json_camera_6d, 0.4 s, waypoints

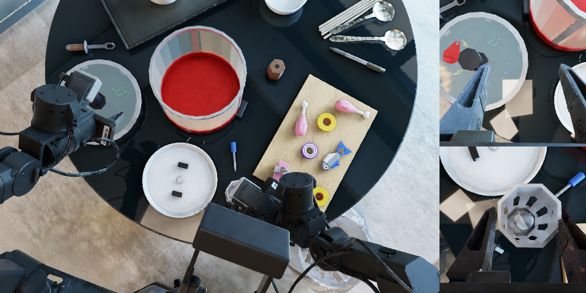R 42 99 849, -58 -27 77, 56 -82 13, 50. L -224 -76 781, 27 -45 85, 91 42 -7, 64. Camera 960, 0 -16 -99
{"right": {"position": [0.042, 0.099, 0.849], "rotation": [-0.590, -0.505, -0.630, 0.558, -0.819, 0.134], "gripper": 0.050}, "left": {"position": [-0.224, -0.076, 0.781], "rotation": [0.323, -0.787, -0.526, 0.906, 0.418, -0.070], "gripper": 0.064}}

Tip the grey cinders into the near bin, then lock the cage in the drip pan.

{"right": {"position": [0.055, 0.101, 0.801], "rotation": [-0.550, -0.596, -0.585, 0.602, -0.769, 0.217], "gripper": 0.024}, "left": {"position": [-0.224, -0.076, 0.781], "rotation": [0.323, -0.787, -0.525, 0.905, 0.419, -0.072], "gripper": 0.065}}
